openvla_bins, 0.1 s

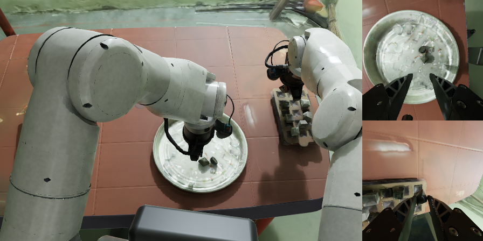R 338 -109 970, 6 24 97, -5 -97 24, 25. L 40 76 860, 0 52 86, -15 85 -51, 39. Camera 856, 0 -52 -85

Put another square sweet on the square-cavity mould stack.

130 130 130 128 128 128 0 134 130 129 128 121 118 122
